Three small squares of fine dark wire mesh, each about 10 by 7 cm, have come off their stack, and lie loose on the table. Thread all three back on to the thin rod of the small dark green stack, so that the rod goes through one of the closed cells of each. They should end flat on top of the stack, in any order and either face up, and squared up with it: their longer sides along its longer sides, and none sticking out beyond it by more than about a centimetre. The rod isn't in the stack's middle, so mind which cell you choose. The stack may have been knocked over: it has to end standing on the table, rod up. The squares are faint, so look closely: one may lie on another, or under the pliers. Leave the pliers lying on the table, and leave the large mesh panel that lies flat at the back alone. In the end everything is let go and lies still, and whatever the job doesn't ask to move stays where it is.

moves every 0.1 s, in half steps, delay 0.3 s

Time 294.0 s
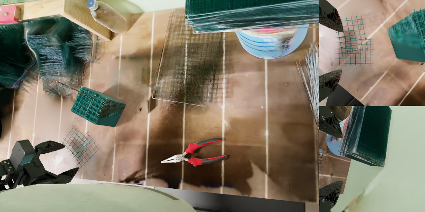C567 R536627307481559578597502522093e519617190 L353694249529593525565500424083e350581167

L500516496500498504500
L500512500
L501512498501500503500
L498512499
L501510498499500502491
L500508500499500502491
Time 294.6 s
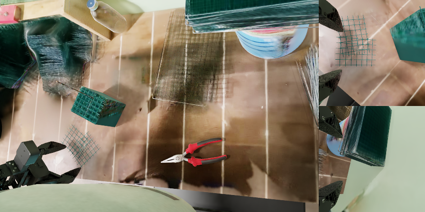C567 R536627307481559578597502522093e519617190 L352697249525593526566504425083e351582167

L502506501500500500488
L500504500500500500492
L498502499500500500483
L500500500500500500486
L498500499500500500490
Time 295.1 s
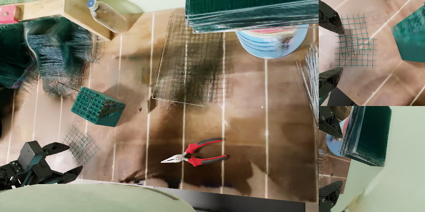C567 R536627307481559578597502522093e519617190 L352699249524594526566504425071e351583168

L498500499500500500490
L498500499500500500490
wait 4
L500480500
L500460500
L503470499
L501490498
L502500496
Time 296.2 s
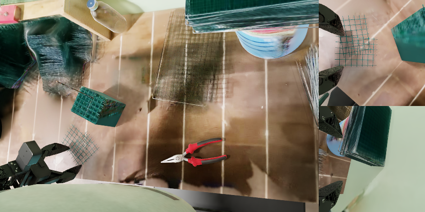C567 R536627307481559578597502522093e519617190 L352695250524593526566504425068e351582167

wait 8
L499488502
L497476503
L499454506502510501490
L503440508500520500490
L505422518499528502490
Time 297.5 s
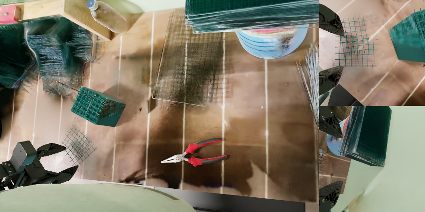C567 R536627307481559578597502522093e519617190 L352693249525593526566503425068e351579166

L506412525501532503490
L511408529502536501490
L513410530500536500490
L512412536500534500490
L513412539502534501490
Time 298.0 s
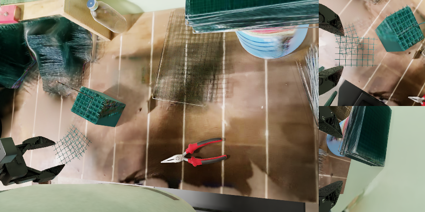C567 R536627307481559578597502522093e519617190 L355673252531593518546502411068e344570167

L516414542501536503490
L520414544501536503490
L522416549502536501490e466506546
L522418554504534502490e464512556
L525422562504534500490
